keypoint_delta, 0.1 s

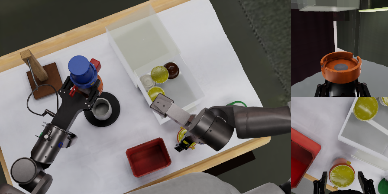R 119 1142 191, -12 99 10, 60 -1 80, 67. L -146 952 299, 46 1 89, -89 0 46, 48. Camera 1214, 0 97 26, 100 0 0

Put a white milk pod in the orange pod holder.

R518491486473492511477494519 L500500500513500493487501506
